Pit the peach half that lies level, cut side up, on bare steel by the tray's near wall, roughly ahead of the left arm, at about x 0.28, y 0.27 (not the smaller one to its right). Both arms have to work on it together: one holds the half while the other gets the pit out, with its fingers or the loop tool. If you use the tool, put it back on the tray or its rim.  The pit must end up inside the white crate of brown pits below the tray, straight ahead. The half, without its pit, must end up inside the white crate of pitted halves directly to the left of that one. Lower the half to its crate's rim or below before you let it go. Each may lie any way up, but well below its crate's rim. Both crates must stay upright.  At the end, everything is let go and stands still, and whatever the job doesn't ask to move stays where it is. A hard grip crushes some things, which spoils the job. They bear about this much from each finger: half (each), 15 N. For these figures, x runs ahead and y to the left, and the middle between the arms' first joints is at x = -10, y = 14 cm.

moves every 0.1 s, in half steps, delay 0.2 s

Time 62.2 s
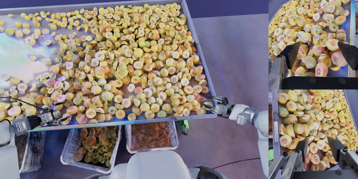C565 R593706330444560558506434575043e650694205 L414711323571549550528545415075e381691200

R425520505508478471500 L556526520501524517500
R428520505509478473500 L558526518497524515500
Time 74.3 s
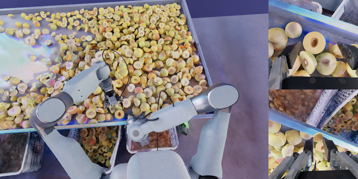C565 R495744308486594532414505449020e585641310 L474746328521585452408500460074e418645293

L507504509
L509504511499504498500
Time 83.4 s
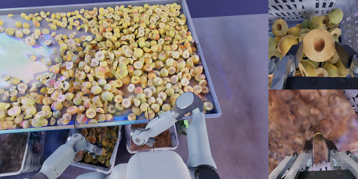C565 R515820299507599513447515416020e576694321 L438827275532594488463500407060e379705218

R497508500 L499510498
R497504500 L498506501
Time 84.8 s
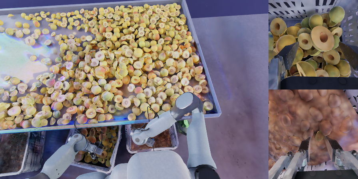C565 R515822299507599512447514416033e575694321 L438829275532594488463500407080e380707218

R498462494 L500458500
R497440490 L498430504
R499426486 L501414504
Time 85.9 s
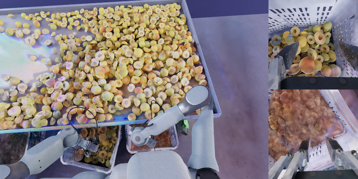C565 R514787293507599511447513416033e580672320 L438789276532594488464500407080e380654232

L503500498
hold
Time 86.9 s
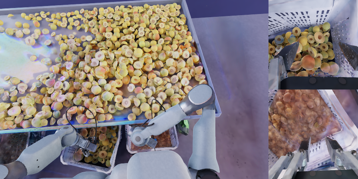C565 R514782293507599512448514416033e581669320 L438785276532594488463500407080e383647232

hold
hold
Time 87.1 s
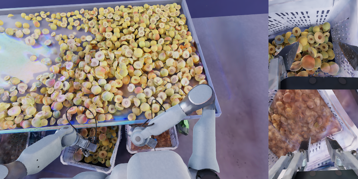C565 R514782293507599512448514416033e581669320 L438785276532594488463500407080e383647232

hold
hold
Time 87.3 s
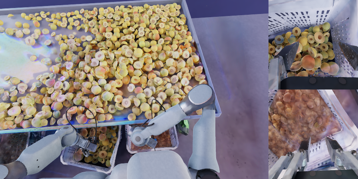C565 R514782293507599512448514416033e581669320 L438785276532594488463500407080e383647232

done
